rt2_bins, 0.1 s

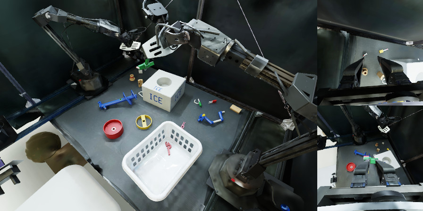R 43 -6 376, 18 79 -58, 98 -22 1, 11. L 299 325 134, 53 -12 -84, 16 -96 24, 42. Camera -345 -354 654, 54 42 -73, 62 -79 0

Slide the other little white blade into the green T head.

0 128 128 128 128 128 128 255 128 130 125 129 140 136 78
